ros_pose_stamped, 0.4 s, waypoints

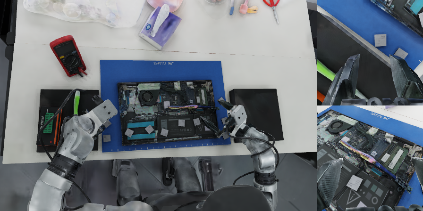R 294 -138 91, 65 61 -45, 65 -75 -8, 86. L 258 234 73, 24 -26 -94, -79 -61 -4, 39. Camera 150 200 858, 20 -20 -96, -3 -98 19
right_pose: {position: {x: 0.2940, y: -0.1380, z: 0.0908}, orientation: {x: -0.805, y: -0.278, z: -0.477, w: 0.216}}
right_gripper: {position: 0.0856}
left_pose: {position: {x: 0.2580, y: 0.2343, z: 0.0733}, orientation: {x: 0.881, y: -0.439, z: 0.167, w: 0.063}}
left_gripper: {position: 0.0388}

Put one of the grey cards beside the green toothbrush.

left_pose: {position: {x: 0.2475, y: 0.1964, z: 0.0663}, orientation: {x: 0.735, y: -0.660, z: 0.123, w: 0.089}}
left_gripper: {position: 0.0400}
